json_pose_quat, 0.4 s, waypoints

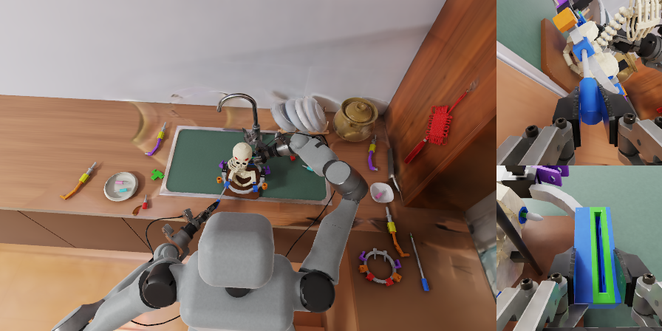R 632 22 62, 7 78 -62, 100 -9 0, 31. L 387 139 64, 82 -55 -13, -17 -46 87, 16. Camera -163 -35 1227, 55 3 -84, 6 -100 0
{"right": {"position": [0.632, 0.022, 0.062], "rotation": [0.293, -0.665, -0.606, -0.323], "gripper": 0.031}, "left": {"position": [0.387, 0.139, 0.064], "rotation": [0.486, 0.730, 0.179, 0.445], "gripper": 0.016}}

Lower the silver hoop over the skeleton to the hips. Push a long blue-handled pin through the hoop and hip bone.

{"right": {"rotation": [0.291, -0.663, -0.610, -0.323], "gripper": 0.021}, "left": {"position": [0.399, 0.136, 0.064], "rotation": [0.487, 0.730, 0.179, 0.444], "gripper": 0.000}}
